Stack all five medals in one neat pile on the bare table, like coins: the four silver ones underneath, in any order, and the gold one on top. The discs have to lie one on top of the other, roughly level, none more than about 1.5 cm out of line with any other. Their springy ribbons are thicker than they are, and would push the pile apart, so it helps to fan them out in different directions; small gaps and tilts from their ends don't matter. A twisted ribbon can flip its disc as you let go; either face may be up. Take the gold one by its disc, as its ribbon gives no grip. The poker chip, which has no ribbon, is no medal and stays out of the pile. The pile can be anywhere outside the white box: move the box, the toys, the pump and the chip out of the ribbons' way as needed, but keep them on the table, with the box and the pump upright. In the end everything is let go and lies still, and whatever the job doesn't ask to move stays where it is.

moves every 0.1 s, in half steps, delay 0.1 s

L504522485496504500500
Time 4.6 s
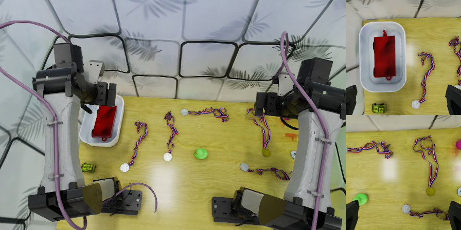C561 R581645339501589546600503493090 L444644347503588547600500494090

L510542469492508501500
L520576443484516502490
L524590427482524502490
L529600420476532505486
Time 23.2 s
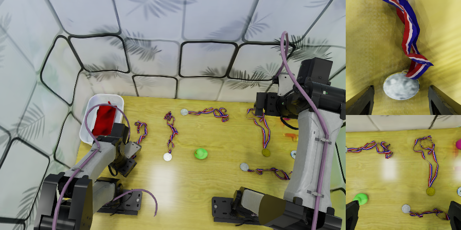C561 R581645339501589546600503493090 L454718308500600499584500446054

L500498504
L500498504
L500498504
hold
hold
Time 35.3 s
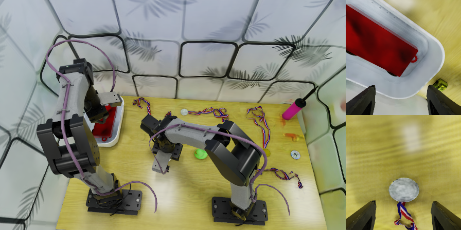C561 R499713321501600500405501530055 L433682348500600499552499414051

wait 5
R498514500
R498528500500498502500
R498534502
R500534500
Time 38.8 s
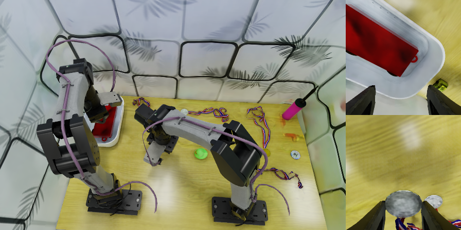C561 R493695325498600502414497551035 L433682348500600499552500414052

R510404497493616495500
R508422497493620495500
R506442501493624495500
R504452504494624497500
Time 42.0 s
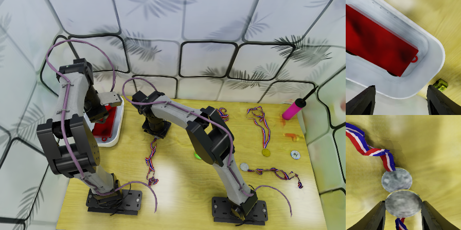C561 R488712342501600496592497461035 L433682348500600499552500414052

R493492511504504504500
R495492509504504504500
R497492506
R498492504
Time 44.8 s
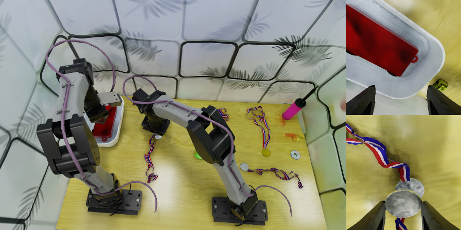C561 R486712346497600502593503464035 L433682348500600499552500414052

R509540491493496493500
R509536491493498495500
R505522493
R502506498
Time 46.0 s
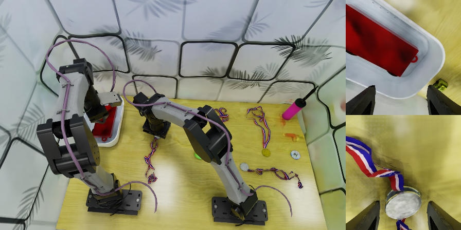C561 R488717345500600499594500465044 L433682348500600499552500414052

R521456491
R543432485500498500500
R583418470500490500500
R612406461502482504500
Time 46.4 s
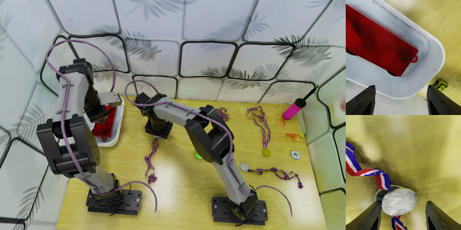C561 R494715343502600497594497466044 L433682348500600499552500414052

R630414455502472504500
R632428456505466505500
R628446457505458505505
R628458457505454505505
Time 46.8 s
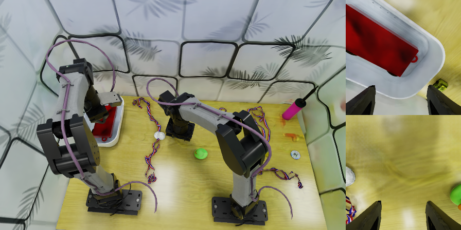C561 R517705334502600496597497476045 L433682348500600499552500414052

R626462459507450505506
R626466461507448505500
R626470459507446505500
R628476459507446505500
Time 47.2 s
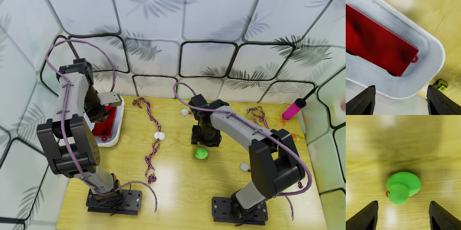C561 R540701327501600497600499495051 L433682348500600499552500414052

R631482452504446504500
R633488448502444502500
R631502446502444502500
R626512445502446500500
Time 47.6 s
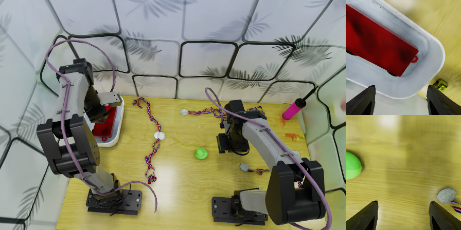C561 R564701320500600498599501511051 L433682348500600499552500414052

R599538452502452500500
R572556465504456500500
R537558486508464501500
R517550504510474501500
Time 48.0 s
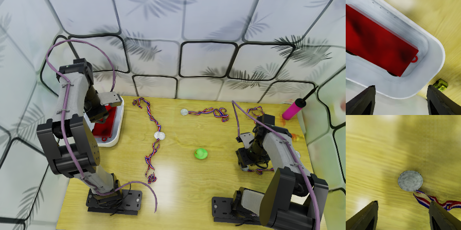C561 R579711309499600494596503527051 L433682348500600499552500414052

R506526517512482499500
R503510522512488499500
R500498520512494499500
R500496514508496499500
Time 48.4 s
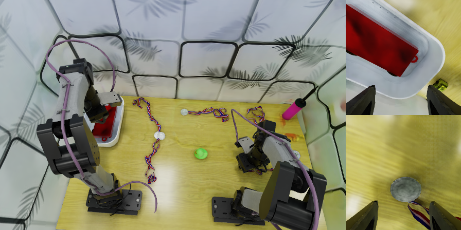C561 R579713311500600497595501532051 L433682348500600499552500414052

R497494508506498501500
R497494506
R497494506
R498494504
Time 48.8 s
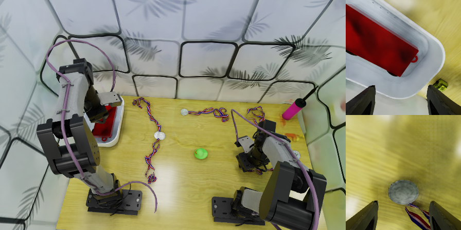C561 R580713311500600498595501532051 L433682348500600499552500414052

R498496504
R498498502
hold
hold
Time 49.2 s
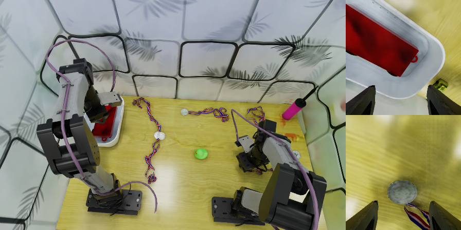C561 R580713312500600499594500533051 L433682348500600499552500414052

hold
hold
hold
hold
L528504501500494500500
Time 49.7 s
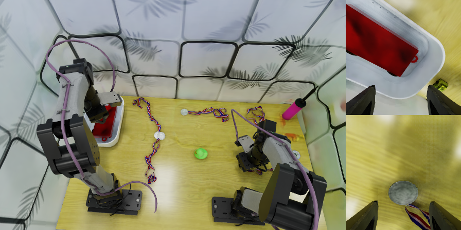C561 R579713312500600499594501533051 L433682348500600499552500414052

L554510500500488500500
L598518498500472500505
L626526495500458500505
L640528494502442500506
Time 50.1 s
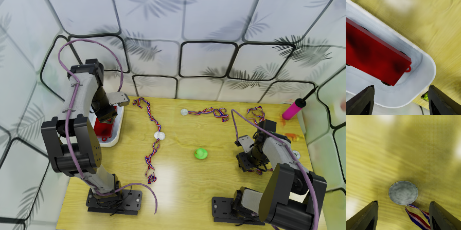C561 R579713312500600499594501533051 L446685348500600497557498418056

L640528496506428501500
L639534498506420501505
L639540498506416499500
L631560499504418500500
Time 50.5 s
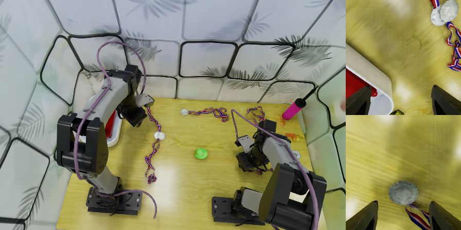C561 R579713312500600499594501533051 L470689347499600499577500437062

L627578497502420500500
L594596495502434500500
L566604496504448498500
L530590498504464498500
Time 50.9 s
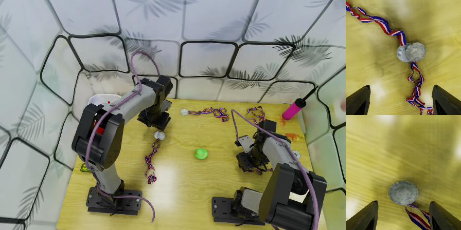C561 R579713312500600499594501533051 L487705344498600497593500464062

L514572502506478497500
L511542507508488497500
L509522505506494497500
L506512503
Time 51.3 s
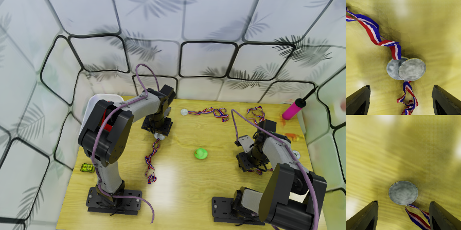C561 R579713312500600499594501533051 L488710345500600499596500471062

L504512498
L501512494
L501512494
L501510492
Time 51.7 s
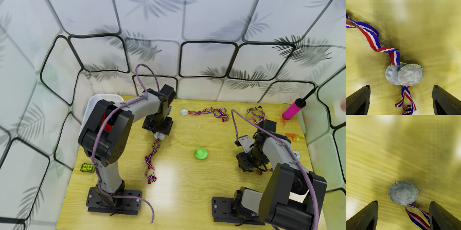C561 R579713312500600499594501533051 L489711346500600500596500472062

L499506494
L500502496
hold
hold
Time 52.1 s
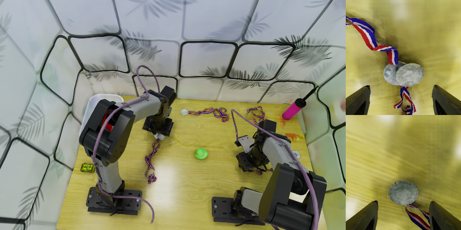C561 R579713312500600499594501533051 L489712345500600500596500472062

hold
L502514496
L503528494
L503534494
L504532500
L503520508
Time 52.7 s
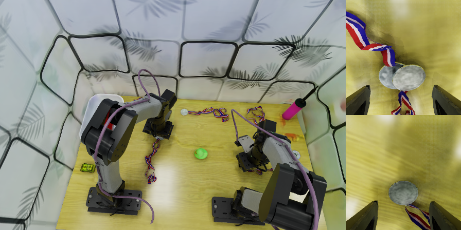C561 R579713312500600499594501533051 L489717343499600498596500471062

L503514510
L503508508
L500508504
L500506502502500500491
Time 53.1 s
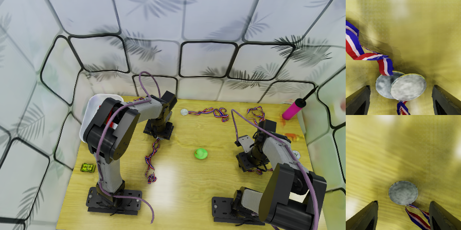C561 R579713312500600499594501533051 L489718344500600499596500471060

L500504502500500500491
L500502502500500500495
hold
hold
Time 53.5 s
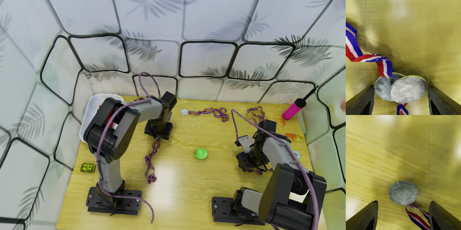C561 R579713312500600499594501533051 L489719344500600499596500471054

hold
L500500502500500500493
L500498502500500500493
L500498502500500500490
L502498502500500500493
hold
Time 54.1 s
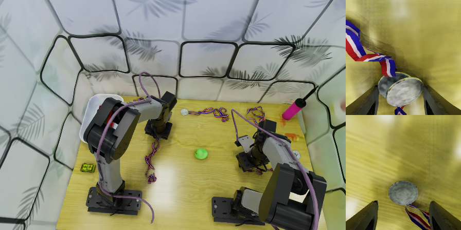C561 R579713312500600499594501533051 L489719344499600499596500471041

hold
hold
hold
L500498502500500500495
L500498502500500500495
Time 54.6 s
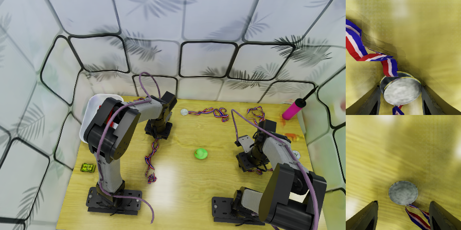C561 R579713312500600499594501533051 L489719344499600499596500471039

hold
hold
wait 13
L500498500502500500506
L500498500502500500506
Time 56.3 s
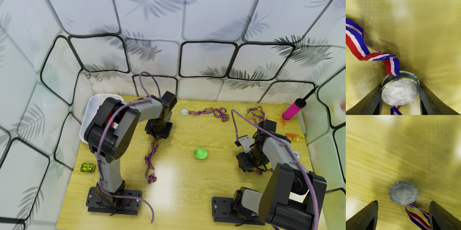C561 R579713312500600499594501533051 L489719344499600499596500471040

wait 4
L500496500
L500494502
L500492500
L502492500
L502492500
L502494500
L500494500
L502494500
L502494500
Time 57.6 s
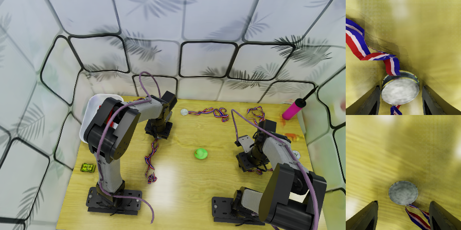C561 R579713312500600499594501533051 L489718344500600500596500471042

L500496500500500500492
L500498498498500500492
hold
hold
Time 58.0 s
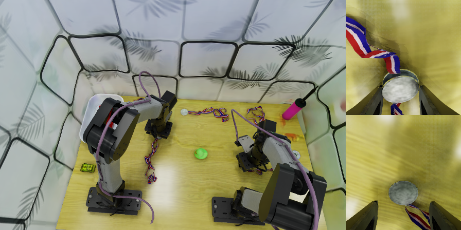C561 R579713312500600499594501533051 L489718344499600499596500472036

hold
L502498504
L502498504502500500495
L502500504502500500495
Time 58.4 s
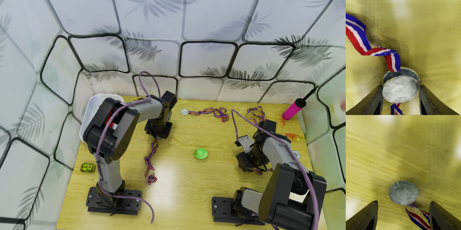C561 R579713312500600499594501533051 L489718344499600499596500472035

L500500502500500500495
L500500504500500498505
hold
hold
hold
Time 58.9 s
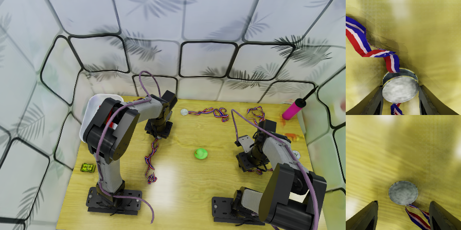C561 R579713312500600499594501533051 L489718344500600499596500471035

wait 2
L500502496
L499502494
L497502492
L495502493
L495504493
L497504494
L497504494500500500514
L497504494
L497504494
L495504495500500500495
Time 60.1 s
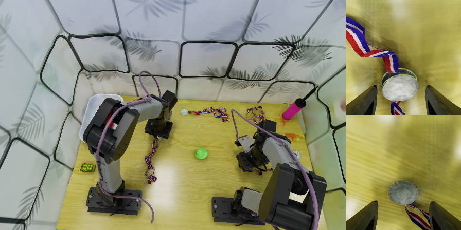C561 R579713312500600499594501533051 L489718344500600499596500471048

L495504495500500500495
L495504495
L497502494
hold
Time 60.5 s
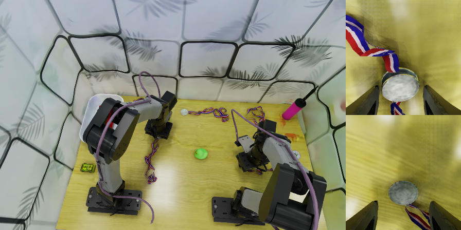C561 R579713312500600499594501533051 L489718343500600499596500471044

hold
hold
hold
hold
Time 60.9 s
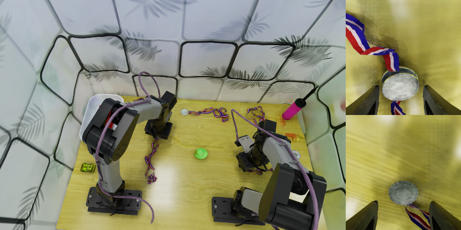C561 R579713312500600499594501533051 L489718344500600500596500471044

L500496500
L500492500
L500482500500500500505
L498474498500500502505
L498462498
L500456500
L510434517500506502500
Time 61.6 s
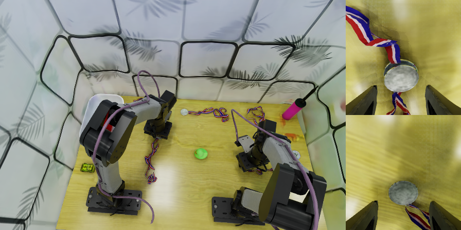C561 R579713312500600499594501533051 L489714343500600500596500471048

L522416530502512500500
L547414557504534500500
L565422575506552499500
L583450587504572502500
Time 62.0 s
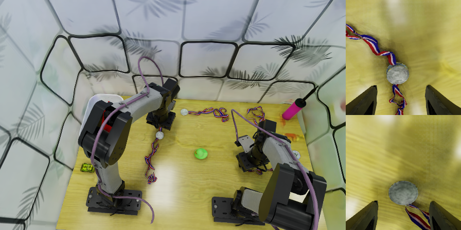C561 R579713312500600499594501533051 L496699354504600507592499461048

L587482588500582504500
L590518580500588504505
L595538575500590500505
L573570556498572500500
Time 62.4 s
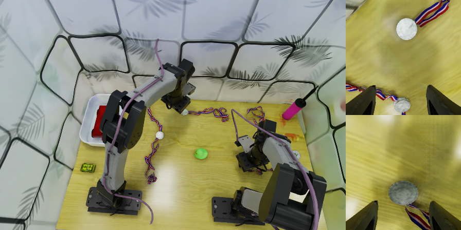C561 R579713312500600499594501533051 L511697370508599510571501429053

L552594546498554500500
L525594523496534500500
L516580520498520498500
L514548518502512496500
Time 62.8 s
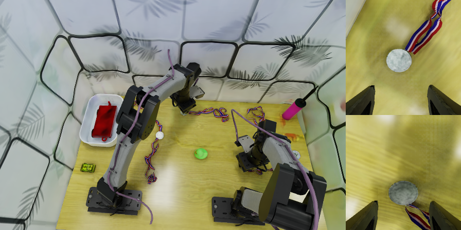C561 R579713312500600499594501533051 L516709375509599506554500416053

L509534511500508498500
L506530503
L502530502
L502530500
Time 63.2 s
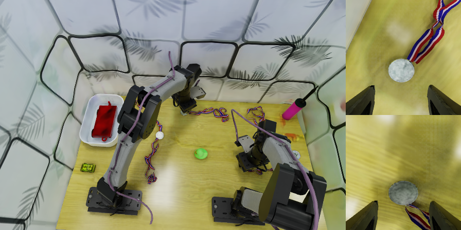C561 R579713312500600499594501533051 L517709376511599508552501415053

L502530500
L502524502
L502510504
L505498505
